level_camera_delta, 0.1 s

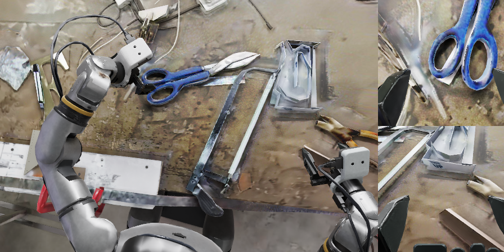R 304 690 74, -15 61 78, 99 5 15, 82. L -114 727 266, 44 85 27, 57 -4 -82, 81. Camera 802, 0 98 18, 100 0 0

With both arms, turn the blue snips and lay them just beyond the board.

R500500500 L541500511505507496501
